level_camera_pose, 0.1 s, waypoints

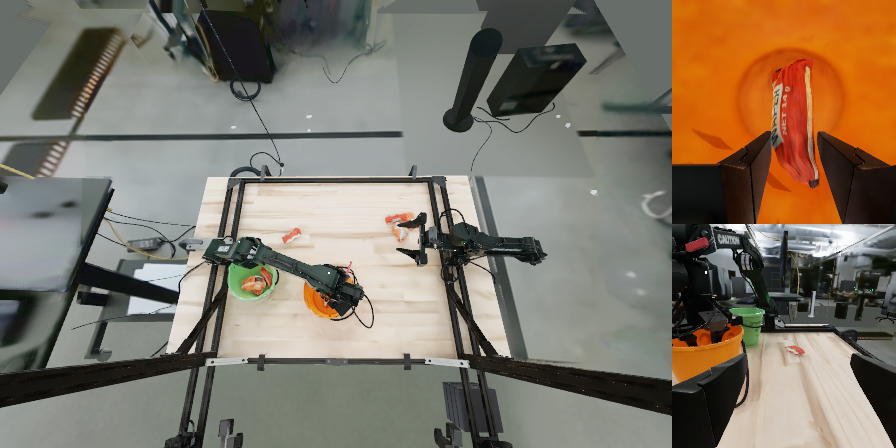R 205 849 307, -99 0 10, 10 -4 99, 80. L -39 959 136, 0 100 0, 68 1 -73, 33. Camera 1044, -1 92 39, 100 1 0
R551712327401500510510496599080 L490740284500600500568501427033

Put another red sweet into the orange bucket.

L491740284500600500568500427045
